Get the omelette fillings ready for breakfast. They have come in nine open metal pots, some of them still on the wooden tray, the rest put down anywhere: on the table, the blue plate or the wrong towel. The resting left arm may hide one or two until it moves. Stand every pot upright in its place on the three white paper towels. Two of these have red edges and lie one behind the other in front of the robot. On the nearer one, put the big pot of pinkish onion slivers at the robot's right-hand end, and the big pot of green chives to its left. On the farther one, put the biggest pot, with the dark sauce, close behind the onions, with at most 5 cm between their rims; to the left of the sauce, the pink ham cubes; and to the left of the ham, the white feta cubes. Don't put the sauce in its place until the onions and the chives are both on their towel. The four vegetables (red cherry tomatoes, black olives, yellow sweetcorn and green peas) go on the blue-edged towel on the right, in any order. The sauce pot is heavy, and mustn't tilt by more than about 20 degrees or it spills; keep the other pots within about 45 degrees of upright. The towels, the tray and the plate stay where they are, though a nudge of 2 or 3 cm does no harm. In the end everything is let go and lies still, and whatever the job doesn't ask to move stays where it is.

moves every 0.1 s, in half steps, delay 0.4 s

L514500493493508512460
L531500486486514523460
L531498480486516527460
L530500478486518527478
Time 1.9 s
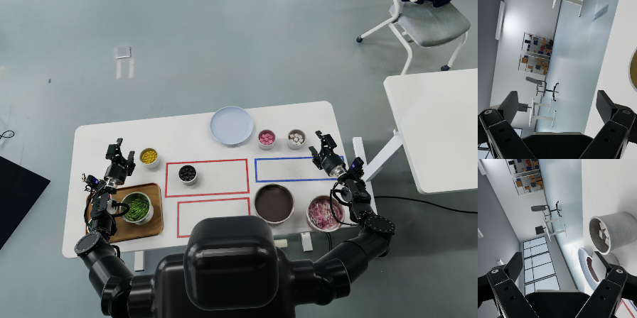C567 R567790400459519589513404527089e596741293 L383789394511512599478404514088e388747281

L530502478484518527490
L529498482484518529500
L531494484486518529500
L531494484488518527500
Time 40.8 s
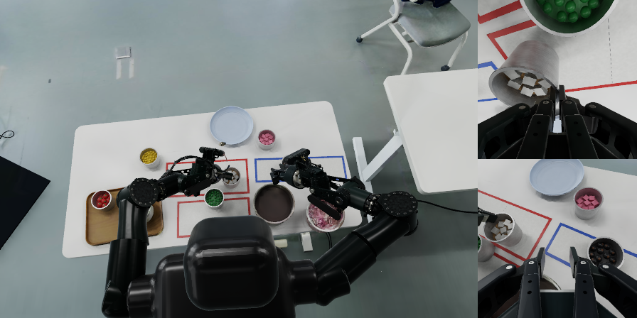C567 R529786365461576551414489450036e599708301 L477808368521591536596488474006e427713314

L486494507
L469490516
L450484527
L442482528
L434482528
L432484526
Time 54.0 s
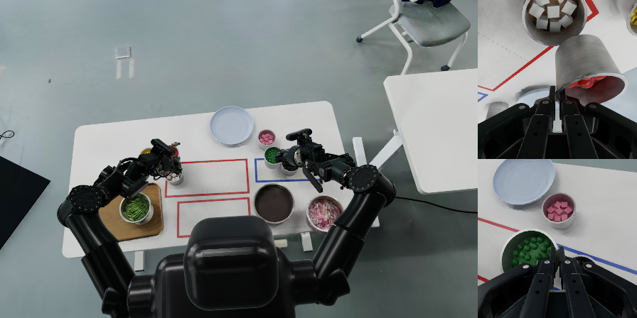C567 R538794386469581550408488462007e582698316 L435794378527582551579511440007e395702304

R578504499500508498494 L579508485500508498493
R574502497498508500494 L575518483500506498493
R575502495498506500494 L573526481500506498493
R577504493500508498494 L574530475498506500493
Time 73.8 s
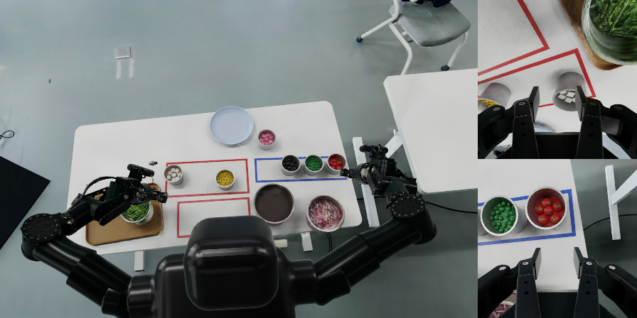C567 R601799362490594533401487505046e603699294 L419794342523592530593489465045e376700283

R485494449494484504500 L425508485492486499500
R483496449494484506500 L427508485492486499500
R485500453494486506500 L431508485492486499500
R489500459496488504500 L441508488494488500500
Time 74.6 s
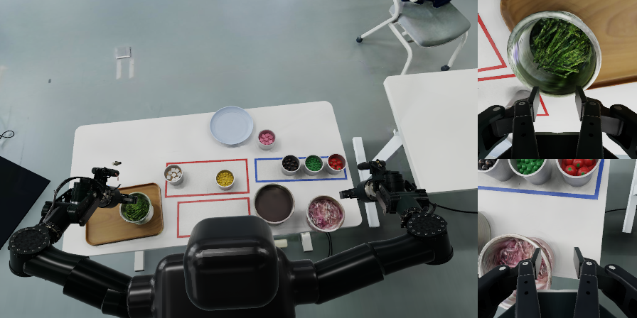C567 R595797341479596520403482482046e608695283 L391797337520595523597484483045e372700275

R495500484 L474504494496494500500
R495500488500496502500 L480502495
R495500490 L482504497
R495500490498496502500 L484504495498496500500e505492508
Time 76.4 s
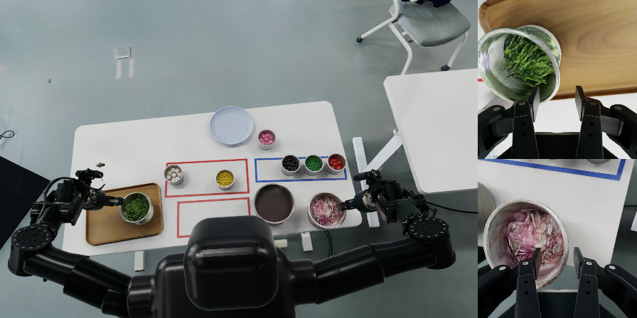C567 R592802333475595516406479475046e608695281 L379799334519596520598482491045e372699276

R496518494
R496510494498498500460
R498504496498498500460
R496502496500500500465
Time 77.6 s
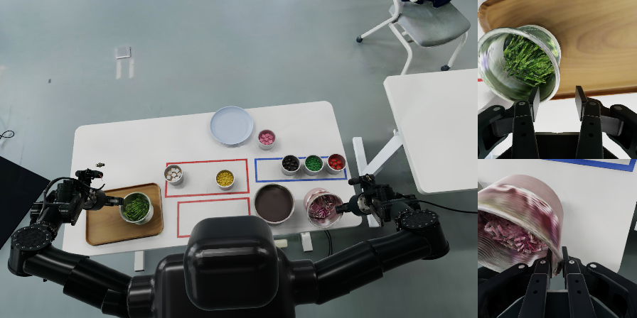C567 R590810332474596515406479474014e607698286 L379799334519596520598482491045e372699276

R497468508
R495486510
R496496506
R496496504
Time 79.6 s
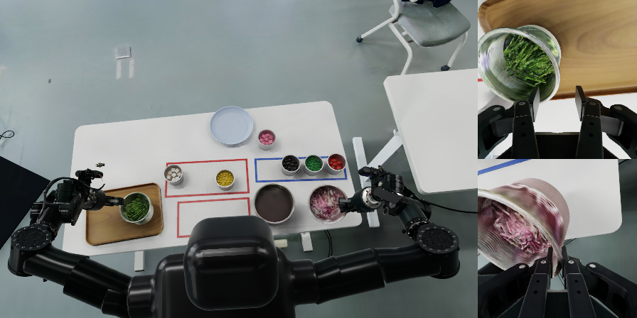C567 R588789325476597502404475515013e609693275 L379799334519596520598482491045e372699276

R475454490485528509490
R456460497491522507490
R444462504496514504490e471438518
R431466507498504504490
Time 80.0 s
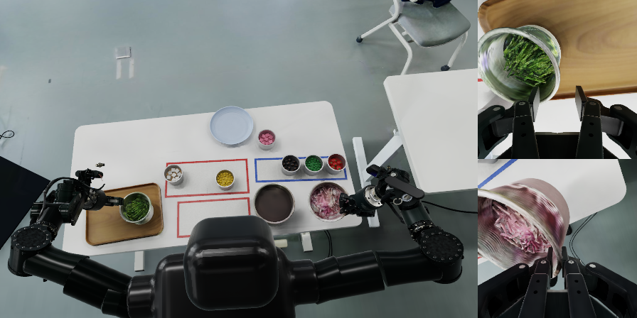C567 R585781321470595496412474541013e609690273 L379799334519596520598482491045e372699276

R432482501496502502490
R434494496496502502490
R432496493496500502490
R430500491494500502490e449452547
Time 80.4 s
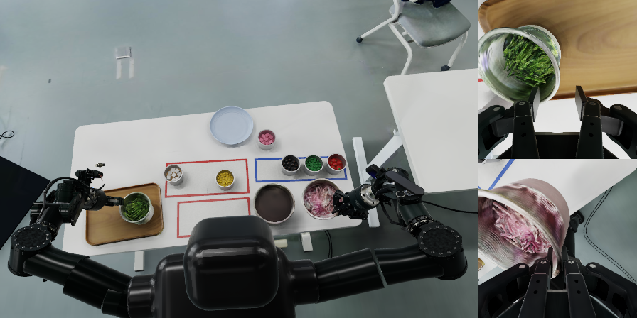C567 R575774320463593494421472555013e605682274 L379799334519596520598482491045e372699276

R430502491494500502490e438448554
R439504490494500500490
R434504492494500502490
R432504492494500504490e447476545
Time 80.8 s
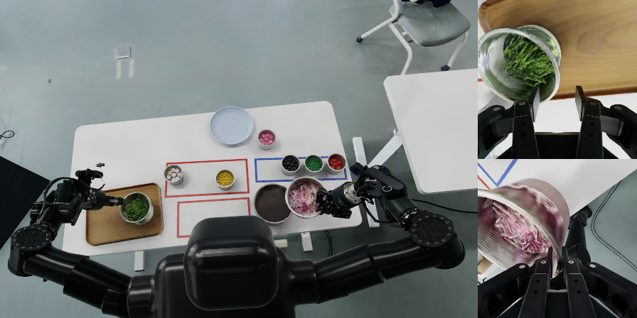C567 R558772320460591493424471558013e599675281 L379799334519596520598482491045e372699276

R432506492494500502490e443476546
R437506490494500500490
R432504492494500502490
R432504492494500504490
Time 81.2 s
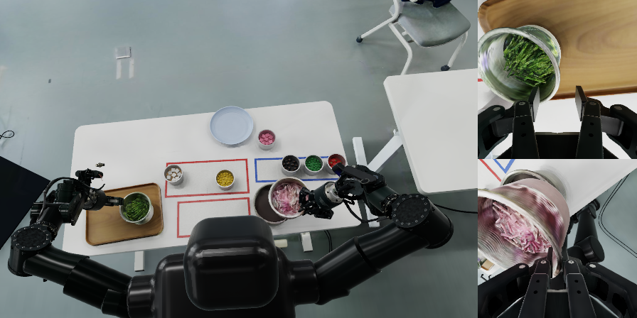C567 R546772319458590491425471560013e590669289 L379799334519596520598482491045e372699276

R432506492494500504490
R432506492494500502490
R432506492494500502490
R432506492
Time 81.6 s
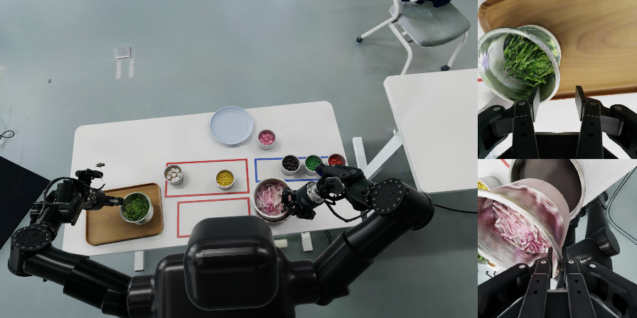C567 R532773319456589489427471562013e581666296 L379799334519596520598482491045e372699276

R432508492496500502490
R434518492
R438528494
R440536494
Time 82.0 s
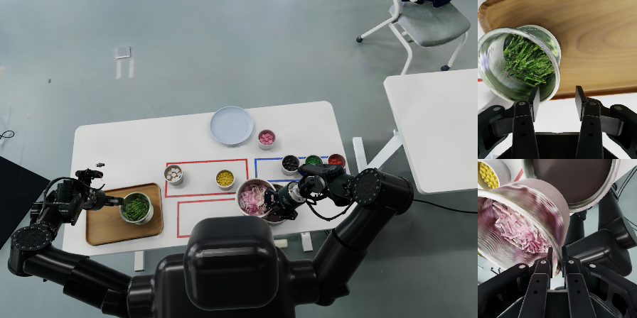C567 R515773318454588487429472564013e570666304 L379799334519596520598482491045e372699276

R442540494
R460554493
R476566494
R492568493e487558539
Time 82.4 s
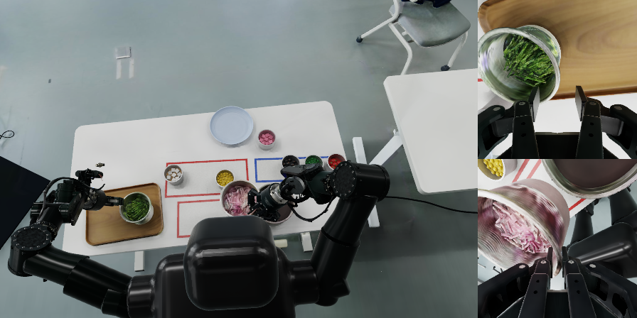C567 R502777318452587487429471565013e560669310 L379799334519596520598482491045e372699276

R499558492e496552530
R500546494
R500526496
R500522496
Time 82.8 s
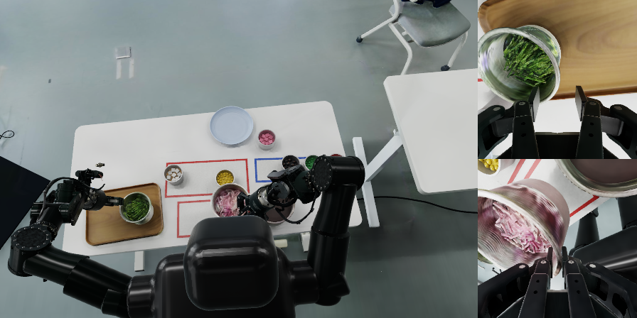C567 R496787318453587487429471564013e553675316 L379799334519596520598482491045e372699276

R500524498
R502526496
R502520498
R502518498
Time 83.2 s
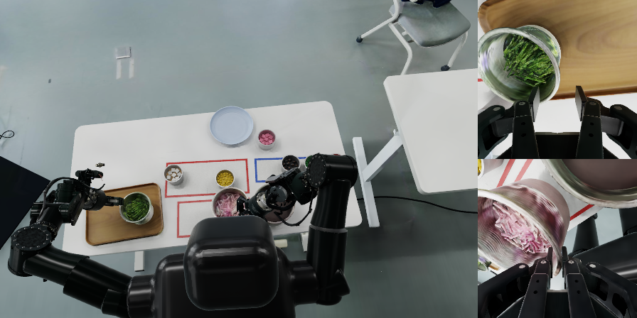C567 R496795318453587486429472564013e552683321 L379799334519596520598482491045e372699276

R502518498
R502518496
R500516498
R500510498
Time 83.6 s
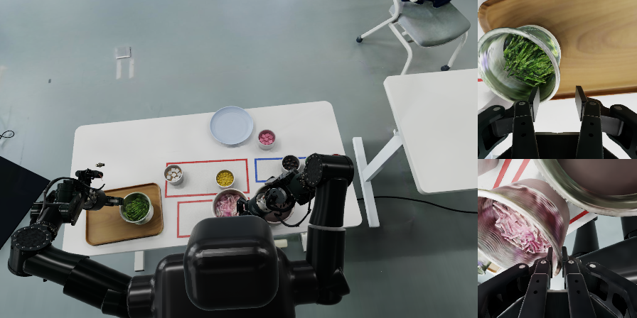C567 R496799318453587486429472564013e551686322 L379799334519596520598482491045e372699276

R502504498
hold
hold
hold
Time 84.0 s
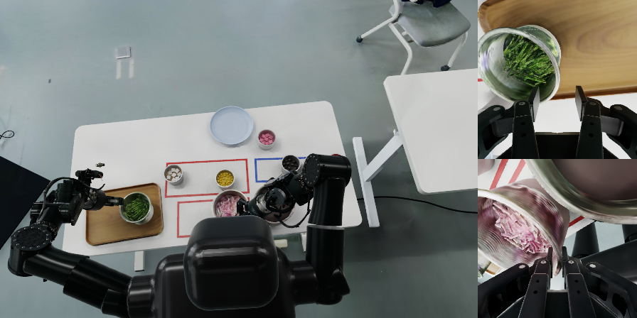C567 R496802317453587486429472565013e551688323 L379799334519596520598482491045e372699276

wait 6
R500512500502500504490
R500522500506500506490
R502524498506500504490
R500516498
R500512498502500502490
R500514500
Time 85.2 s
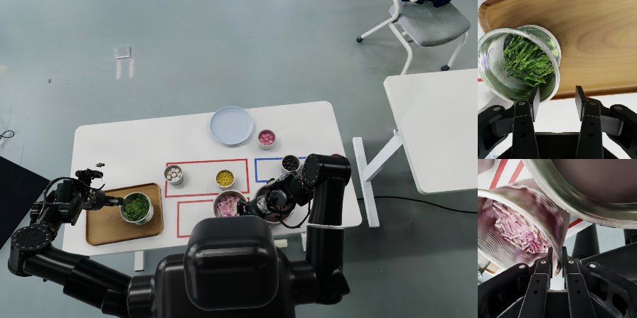C567 R496804318451586487429469563013e551690324 L379799334519596520598482491045e372699276

R502516500502500500490
R502512502
R500510502e510514503
R500512502e510516503
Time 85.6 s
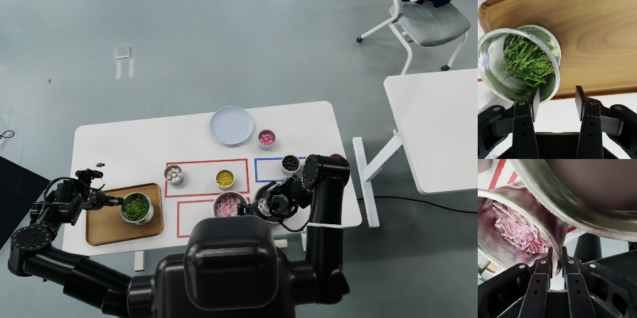C567 R496806317449585489430466563013e552693324 L379799334519596520598482491045e372699276

R500508500500502502530
R502506500502502500530
R504504502500500498523
R504502500500500498505
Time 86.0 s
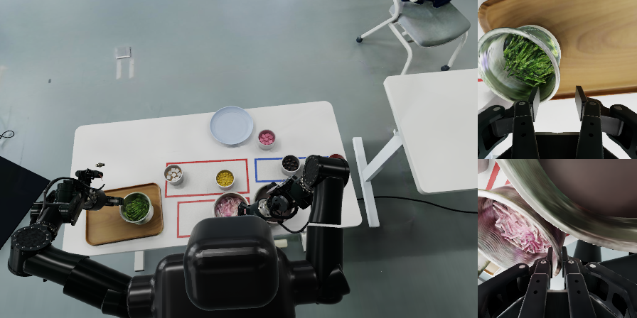C567 R496809317449585489430466562013e552696325 L379799334519596520598482491045e372699276

hold
R500500500
R500500500
hold
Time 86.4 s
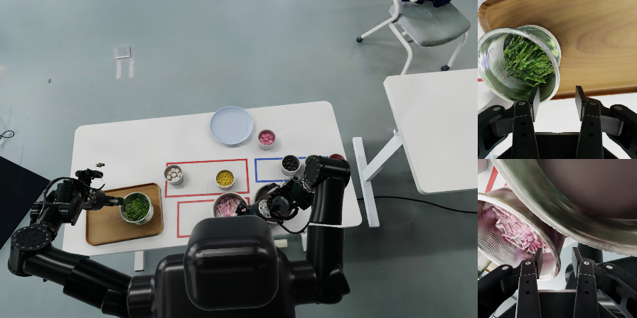C567 R496809317448585490430465563041e553697325 L379799334519596520598482491045e372699276

hold
hold
hold
R502480496
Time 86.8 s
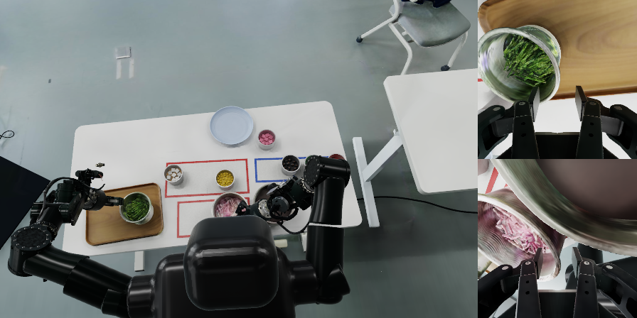C567 R496809317449585490430465563041e553695325 L379799334519596520598482491045e372699276

R504462494
R506444500502498500500
R508434505506494500500
R500446526516484499495
R493464546524476498495
R488476553528474496500
R489482551528472496500
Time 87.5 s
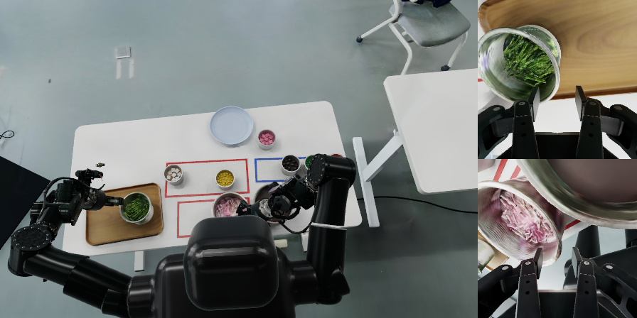C567 R497801316450586490429465561041e554690323 L379799334519596520598482491045e372699276

R489490551526472496500
R489496551526472496500
R489498549526472496500
R489498549526474496500
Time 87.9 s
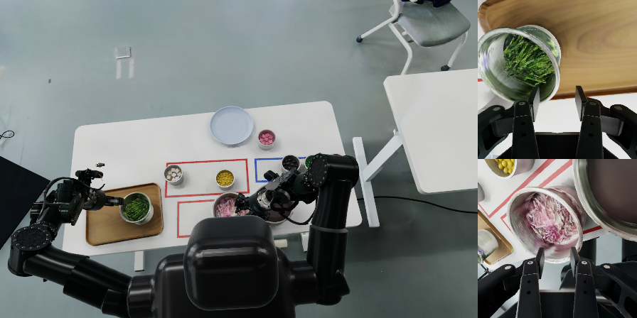C567 R496794326453588497418458539037e552682320 L379799334519596520598482491045e372699276

R489500551526474494500e492508503
R489502551526472494500e496512506
R489508549526474496500
R489512549526474496500
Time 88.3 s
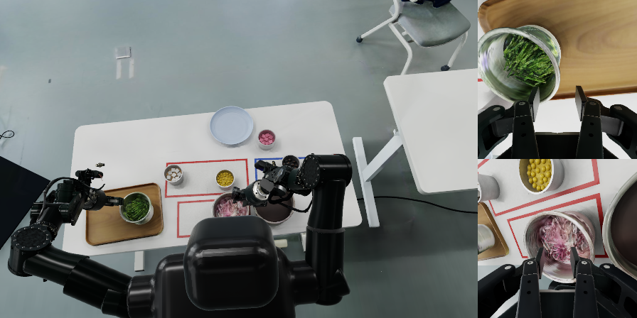C567 R494794335455589504412455517037e548681320 L379799334519596520598482491045e372699276

R489518547524472496500
R491522549526472496500
R491526547526474496500e499536514
R489526545524474496500e503540514
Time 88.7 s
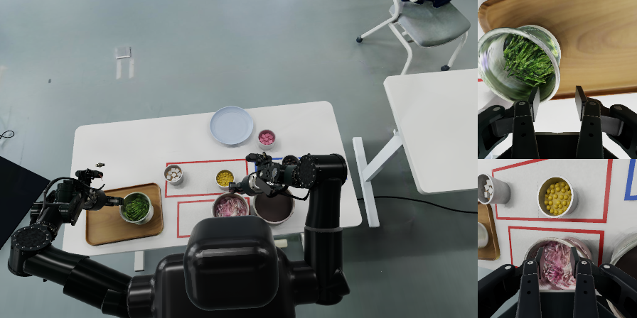C567 R491794345457590513410458490037e546683321 L379799334519596520598482491045e372699276

R491524547524474496500
R491524547524474496500
R491524542522476495500
R492522534518480495500e507536511
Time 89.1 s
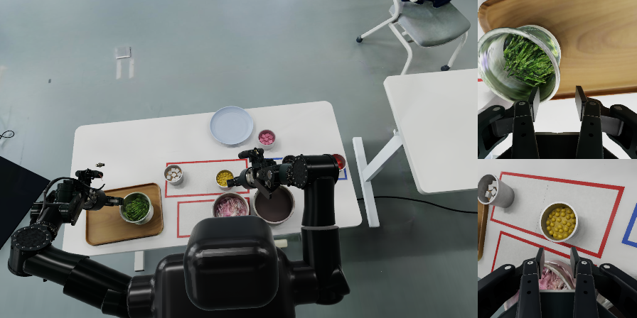C567 R489798356457588522413466464037e543688323 L379799334519596520598482491045e372699276

R494518526514482497500e515534509
R499510516508492501500
R501508514506494498500
R499508516508492499500
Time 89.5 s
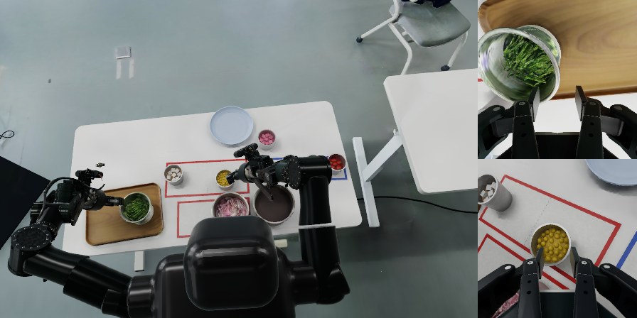C567 R487802365455585529421477444037e541694324 L379799334519596520598482491045e372699276

R497510514508492499500e512522505
R497510510506492498500e516522505
R501510512506494498500
R503510514506494498500
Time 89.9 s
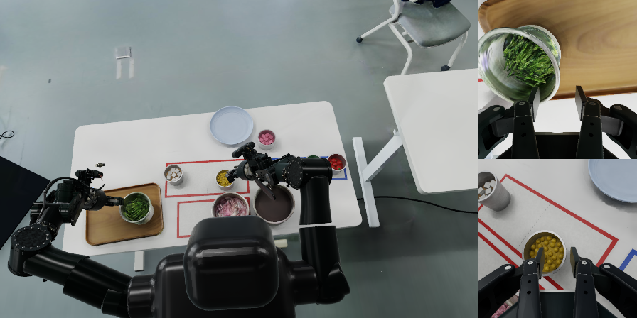C567 R486804370454583532426483435037e542699326 L379799334519596520598482491045e372699276

R499508512506494498500
R500506506
Re510510501
Re512508501
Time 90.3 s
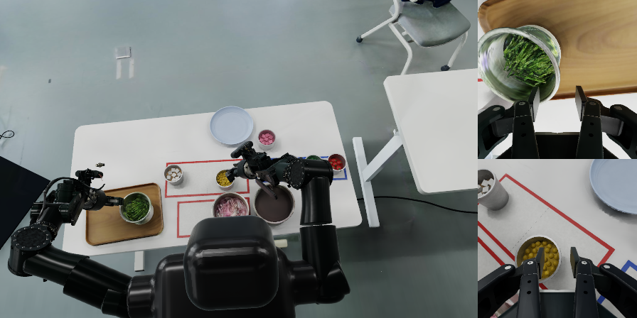C567 R486805372453582533429487431037e543702326 L379799334519596520598482491045e372699276

R504502500
R504502500
R504502500
hold
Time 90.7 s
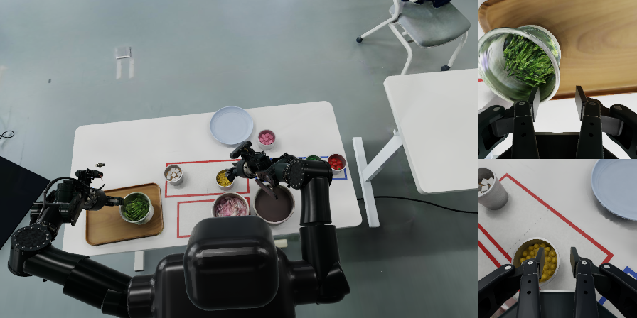C567 R485806373452581534430489429037e543703326 L379799334519596520598482491045e372699276

hold
hold
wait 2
R498516498 L504520500
R498532496 L508540501498498500500
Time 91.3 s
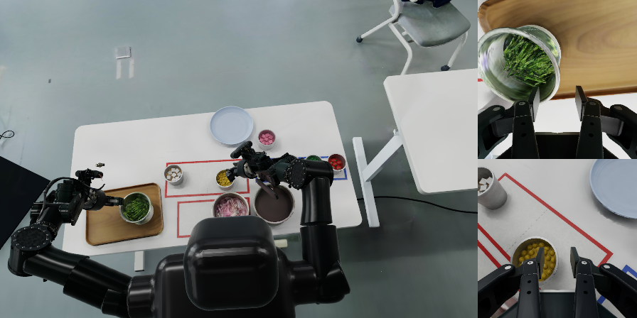C567 R486806373453581534430489429037e544705326 L379799334519596520598482491045e372700276

R496536494 L508546495
R496530496 L508540495
R494524496e512530501 L506532496
R496522496e516530501 L506528496
R502516498 L504522496
R502512500 L502518496
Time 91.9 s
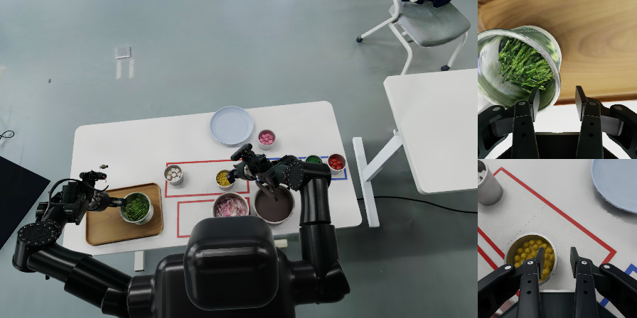C567 R485812373453581534430489430037e544709327 L381806335519596520598482492045e373702279

R498506500500500500463 L502512498500500500460
R498502498500500500463 L502506498500500500460
R498500498500500500477 L502502498500500500467
R498500498500500500494 L500502498500500500486
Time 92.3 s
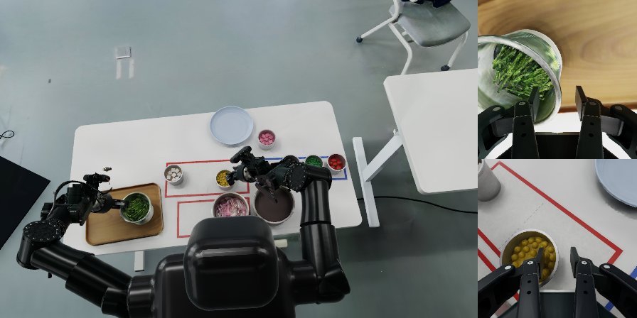C567 R485815373453581534430489429037e545713327 L381809334519596519598482492045e373704280

R498500498500500500494 L500502498498500500487
R498500500500500500494 L500502498498500500487
L502502500500502500487
R498488500 L502490500
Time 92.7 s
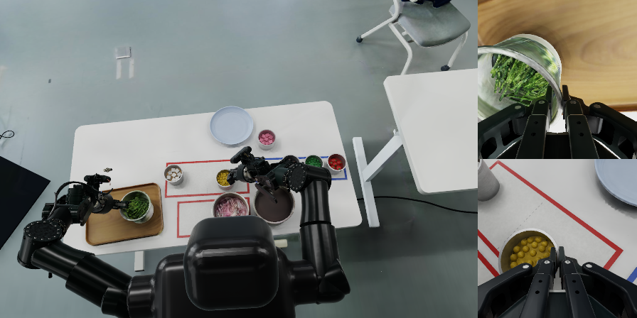C567 R485815373453581534430489430007e545713327 L381810334519596520598483492013e373705280

R500476498 L502476498
R500460504e522476501 L498462502
R501452508e526472500 L496454504
R501468508 L498470506
